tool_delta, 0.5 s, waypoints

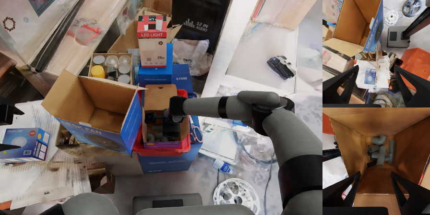R 34 835 351, -10 99 -4, 3 4 100, 77. L -383 501 210, 40 89 20, 11 17 -98, 89. Camera 1023, 0 87 48, 100 0 0

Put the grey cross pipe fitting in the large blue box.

R494511587496499494501 L500500500500500500500
